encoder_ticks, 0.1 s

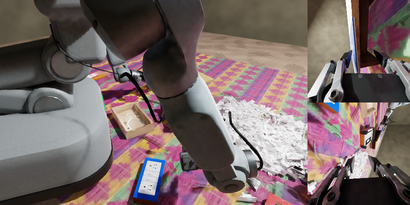R joints -31 19 -60 70 -70 20 50, 344 -326 170, 37 77 -51, 4 54 84, 44. L joints 33 -44 77 -64 -23 19 -67, 467 395 94, 95 16 -25, -25 -4 -97, 65. Camera -5 -793 663, 28 81 -51, 95 -32 0
1690,2259,1364,2846,1250,2274,2613,44,2429,1542,2928,1318,1782,2269,1291,65

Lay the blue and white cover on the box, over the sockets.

1690,2259,1364,2846,1250,2274,2613,44,2432,1558,2912,1293,1796,2282,1298,64
